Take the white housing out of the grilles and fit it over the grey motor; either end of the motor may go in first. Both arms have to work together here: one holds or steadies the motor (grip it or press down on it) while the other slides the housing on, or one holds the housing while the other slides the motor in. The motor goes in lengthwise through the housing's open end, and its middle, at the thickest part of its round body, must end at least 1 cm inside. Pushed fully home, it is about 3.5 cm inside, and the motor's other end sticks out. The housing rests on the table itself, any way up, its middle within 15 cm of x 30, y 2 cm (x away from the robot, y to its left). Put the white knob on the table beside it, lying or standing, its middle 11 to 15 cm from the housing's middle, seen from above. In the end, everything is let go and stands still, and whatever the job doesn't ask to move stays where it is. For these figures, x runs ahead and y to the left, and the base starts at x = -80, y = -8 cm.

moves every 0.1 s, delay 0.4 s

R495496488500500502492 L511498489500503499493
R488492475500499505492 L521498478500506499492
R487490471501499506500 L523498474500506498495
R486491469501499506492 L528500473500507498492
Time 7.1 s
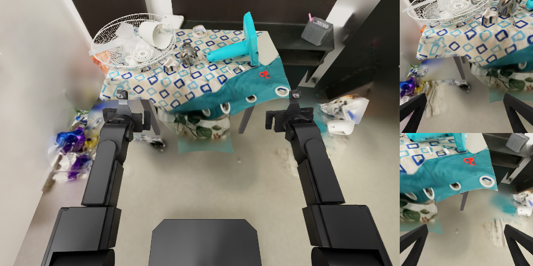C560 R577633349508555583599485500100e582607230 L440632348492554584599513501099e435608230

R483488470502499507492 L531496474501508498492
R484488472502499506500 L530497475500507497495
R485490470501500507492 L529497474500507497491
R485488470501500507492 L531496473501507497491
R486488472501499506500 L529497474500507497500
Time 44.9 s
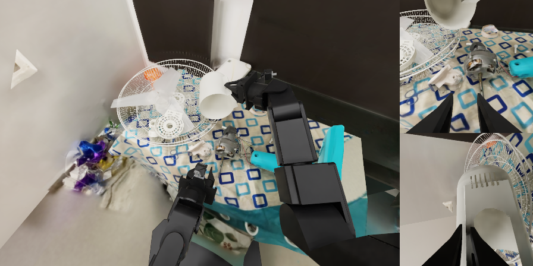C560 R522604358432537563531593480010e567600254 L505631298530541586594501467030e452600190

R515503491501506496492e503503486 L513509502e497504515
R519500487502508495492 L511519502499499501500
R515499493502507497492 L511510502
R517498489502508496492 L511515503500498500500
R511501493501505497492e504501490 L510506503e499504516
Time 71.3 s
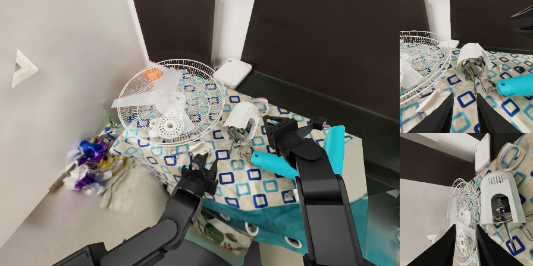C560 R550611326474539588540588473026e574608211 L511625304544525586590493456029e424605228

done
